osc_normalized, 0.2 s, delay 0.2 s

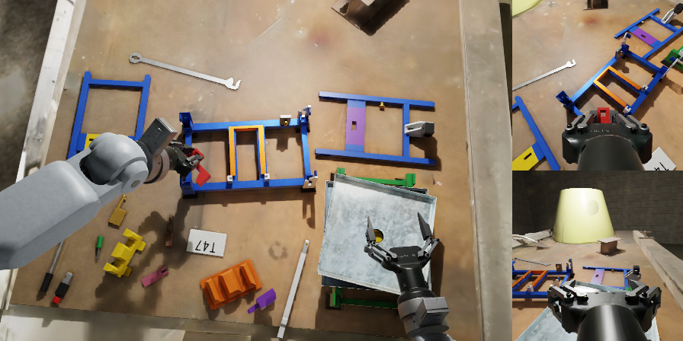R 419 -207 164, 95 17 -26, 17 -99 -1, 102. L 527 219 141, 42 -31 -85, -64 -77 -4, 24. Camera 156 56 1149, 32 3 -95, 8 -100 0

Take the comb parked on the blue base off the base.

[0.000, 0.000, 0.000, 0.000, 0.000, 0.000, -1.00, -0.091, 0.114, 0.046, 0.005, 0.022, -0.313, 0.99]
